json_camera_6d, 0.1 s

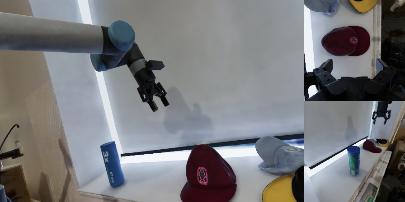R 36 22 589, 48 87 -12, -52 17 -83, 85. Camera 338, -26 -96 4
{"arm": {"position": [0.036, 0.022, 0.589], "rotation": [0.703, -0.466, -0.538, -0.524, 0.172, -0.834], "gripper": 0.085}}

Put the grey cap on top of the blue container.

{"arm": {"position": [0.114, 0.016, 0.620], "rotation": [0.496, -0.471, -0.729, -0.672, 0.322, -0.666], "gripper": 0.085}}
